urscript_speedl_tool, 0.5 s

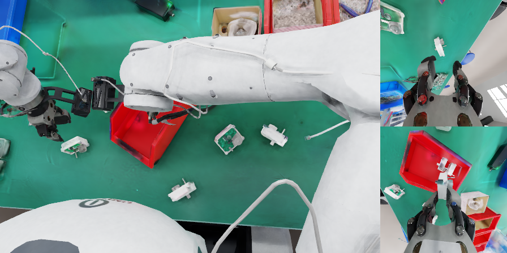R -240 651 230, -33 92 20, 11 -17 98, 20. L -523 698 170, -12 95 -30, 15 -28 -95, 40. Camera 850, -22 95 22, 97 23 0

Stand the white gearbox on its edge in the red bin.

speedl(in_tool([0.077, -0.038, 0.022, 0.06, -0.17, 0.51]), a=5) # right
rq_move(255) # right
speedl(in_tool([-0.079, 0.006, 0.054, 0.31, 0.24, -0.28]), a=5) # left
rq_move(171) # left
